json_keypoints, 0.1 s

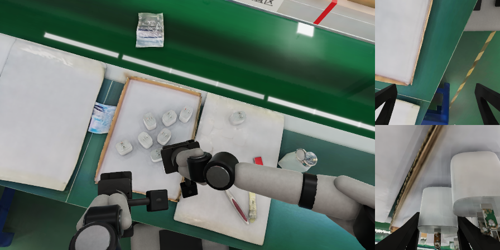R 436 23 59, 42 2 -91, -15 99 -5, 41. L 302 179 148, 0 0 -100, -100 1 0, 89. Camera 304 88 796, 26 -13 -96, -10 -99 11
{"right": {"points": [385.5, 20.2, 167.9, 440.4, -7.4, 60.5, 431.4, 52.5, 57.6]}, "left": {"points": [302.0, 178.8, 268.3, 247.1, 179.5, 148.4, 356.1, 177.9, 148.1]}}

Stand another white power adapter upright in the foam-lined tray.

{"right": {"points": [385.8, 19.7, 165.2, 443.0, -15.7, 58.9, 431.2, 59.0, 54.7]}}
